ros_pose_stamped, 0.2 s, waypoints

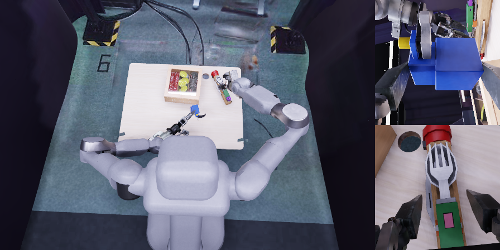R 661 -206 75, 48 21 -85, 39 -92 0, 56. L 432 -21 145, 71 -71 5, 18 11 -98, 74. Camera -40 0 1374, 30 1 -95, 4 -100 0
right_pose: {position: {x: 0.6615, y: -0.2065, z: 0.0747}, orientation: {x: -0.943, y: -0.192, z: -0.266, w: 0.056}}
right_gripper: {position: 0.0561}
left_pose: {position: {x: 0.4317, y: -0.0214, z: 0.1452}, orientation: {x: -0.198, y: 0.660, z: -0.639, w: 0.343}}
left_gripper: {position: 0.0742}

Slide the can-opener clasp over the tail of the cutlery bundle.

right_pose: {position: {x: 0.6698, y: -0.2045, z: 0.0593}, orientation: {x: -0.943, y: -0.195, z: -0.265, w: 0.052}}
right_gripper: {position: 0.0560}
left_pose: {position: {x: 0.4317, y: -0.0215, z: 0.1452}, orientation: {x: -0.197, y: 0.660, z: -0.639, w: 0.343}}
left_gripper: {position: 0.0334}
